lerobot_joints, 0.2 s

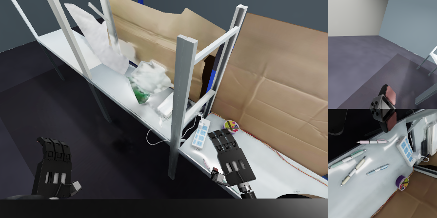R joints 69 -100 -77 -90 -50 -37 25, 406 -275 148, 46 74 -49, 82 -56 -7, 117, tips -37 84 167, 69 211 227, 65 238 202, 65 257 170. L joints 95 61 140 116 79 -70 145, 319 485 220, 56 0 -83, -53 -77 -36, 122, tips -34 -91 164, 69 -223 214, 65 -250 188, 62 -267 155. Torso joints 13. Base. Camera 111 0 929, 64 0 -77, 0 -100 0
{"right_j1.pos": 69.4, "right_j2.pos": -100.2, "right_j3.pos": -77.2, "right_j4.pos": -90.1, "right_j5.pos": -50.1, "right_j6.pos": -37.1, "right_j7.pos": 25.5, "right_grip.pos": 100, "right_thumb_x.pos": -36.9, "right_thumb_y.pos": 84.3, "right_thumb_z.pos": 167.4, "right_index_x.pos": 68.7, "right_index_y.pos": 210.5, "right_index_z.pos": 227.0, "right_middle_x.pos": 65.2, "right_middle_y.pos": 238.4, "right_middle_z.pos": 202.4, "right_ring_x.pos": 64.8, "right_ring_y.pos": 257.3, "right_ring_z.pos": 169.8, "left_j1.pos": 94.8, "left_j2.pos": 61.5, "left_j3.pos": 140.4, "left_j4.pos": 116.2, "left_j5.pos": 78.8, "left_j6.pos": -69.9, "left_j7.pos": 144.8, "left_grip.pos": 100, "left_thumb_x.pos": -34.2, "left_thumb_y.pos": -91.1, "left_thumb_z.pos": 164.1, "left_index_x.pos": 69.4, "left_index_y.pos": -223.3, "left_index_z.pos": 214.3, "left_middle_x.pos": 64.7, "left_middle_y.pos": -249.8, "left_middle_z.pos": 188.5, "left_ring_x.pos": 61.7, "left_ring_y.pos": -267.1, "left_ring_z.pos": 155.2, "t1.pos": 12.6, "forward.pos": 0.0, "left.pos": 0.0, "turn_left.pos": 0.0}

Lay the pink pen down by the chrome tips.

{"right_j1.pos": 69.4, "right_j2.pos": -100.2, "right_j3.pos": -77.2, "right_j4.pos": -90.1, "right_j5.pos": -50.1, "right_j6.pos": -37.1, "right_j7.pos": 25.5, "right_grip.pos": 99, "right_thumb_x.pos": -37.3, "right_thumb_y.pos": 84.5, "right_thumb_z.pos": 166.8, "right_index_x.pos": 67.9, "right_index_y.pos": 210.3, "right_index_z.pos": 226.8, "right_middle_x.pos": 64.9, "right_middle_y.pos": 238.3, "right_middle_z.pos": 202.3, "right_ring_x.pos": 64.6, "right_ring_y.pos": 257.2, "right_ring_z.pos": 169.8, "left_j1.pos": 94.8, "left_j2.pos": 61.5, "left_j3.pos": 140.4, "left_j4.pos": 116.2, "left_j5.pos": 78.8, "left_j6.pos": -69.9, "left_j7.pos": 144.8, "left_grip.pos": 100, "left_thumb_x.pos": -34.3, "left_thumb_y.pos": -91.0, "left_thumb_z.pos": 164.0, "left_index_x.pos": 68.8, "left_index_y.pos": -223.1, "left_index_z.pos": 214.2, "left_middle_x.pos": 63.8, "left_middle_y.pos": -249.6, "left_middle_z.pos": 188.4, "left_ring_x.pos": 61.8, "left_ring_y.pos": -267.2, "left_ring_z.pos": 155.3, "t1.pos": 12.6, "forward.pos": -0.1, "left.pos": 0.0, "turn_left.pos": 0.0}
